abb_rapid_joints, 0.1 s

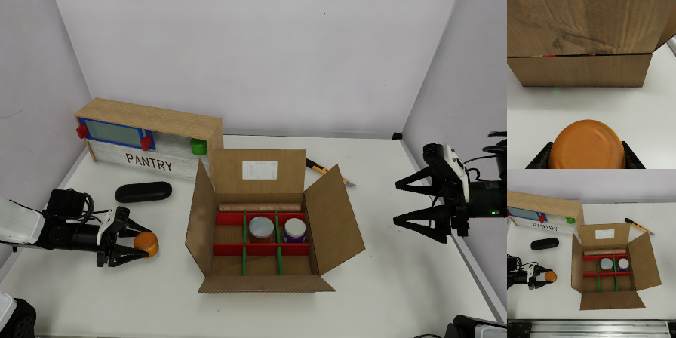R joints -11 56 58 -72 -64 -69, 190 -279 274, 30 85 -42, -94 33 0, 85. L joints -4 89 21 10 69 60, 225 226 73, 13 -94 -31, -99 -11 -7, 52. Camera -183 -18 678, 74 0 -67, 2 -100 2
T_ROB_R: MoveAbsJ [-10.6,56.0,57.5,-72.0,-63.7,-68.8], vmax, fine, tool0;
T_ROB_R: g_MoveTo 85.3;
T_ROB_L: MoveAbsJ [-4.2,89.3,21.3,9.9,68.6,60.3], vmax, fine, tool0;
T_ROB_L: g_MoveTo 52.0;

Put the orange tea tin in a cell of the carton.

T_ROB_R: g_MoveTo 86.0;
T_ROB_L: MoveAbsJ [-3.5,97.0,17.9,17.3,73.8,62.5], vmax, fine, tool0;
T_ROB_L: g_MoveTo 35.6;
